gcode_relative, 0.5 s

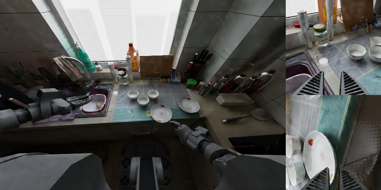R 270 -173 68, 67 28 -69, -64 -26 -73, 18. L 375 381 227, 74 -41 -53, -48 -88 0, 31. Base. Head 0 49. Camera 50 25 650, 64 0 -76, 1 -100 0

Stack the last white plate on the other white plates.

T1 G91 G1 X15.6 Y10.1 Z-16.8 A0.2 B-0.1 C0.3 S26.6
T2 G91 G1 X0.0 Y0.0 Z0.0 A0.0 B0.0 C0.0 S32.4
